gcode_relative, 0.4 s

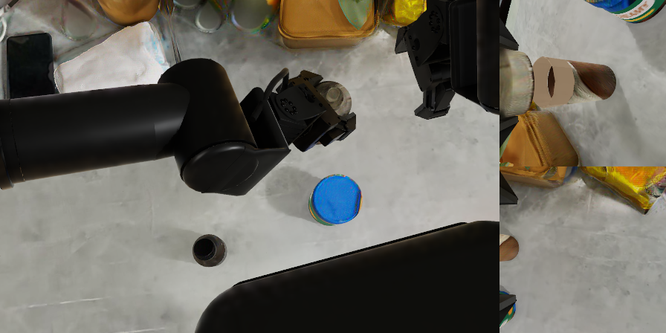R 350 -242 178, 0 2 -100, -100 -1 0, 86. L 355 -126 151, 28 -58 -77, 90 44 0, 66. Camera 161 42 899, 17 -4 -98, -24 -97 0

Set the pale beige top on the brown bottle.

T2 G91 G1 X0.9 Y-0.6 Z-3.1 A0.1 B-0.1 C0.0 S24.6
